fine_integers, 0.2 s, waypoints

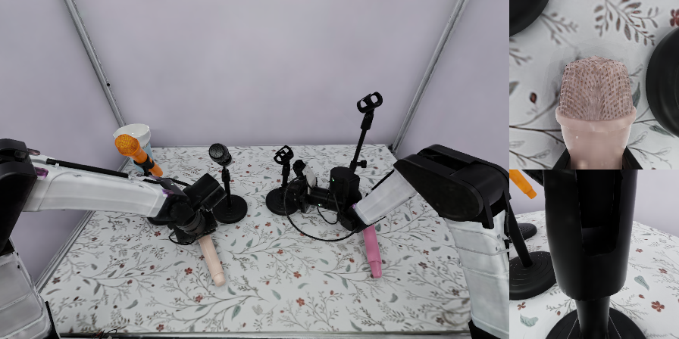R 427 -70 68, 51 84 -18, 85 -52 -1, 15. L 298 176 24, 41 3 -91, 44 -88 17, 34. Camera -91 9 579, 77 2 -64, 2 -100 -1
42675,-6989,6776,-17667,-9870,-14682,1540,29780,17586,2428,29092,7315,6312,3405

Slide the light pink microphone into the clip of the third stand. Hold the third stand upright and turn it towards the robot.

42682,-6989,6780,-17658,-9871,-14698,0,29737,17700,2686,29106,7418,6302,0
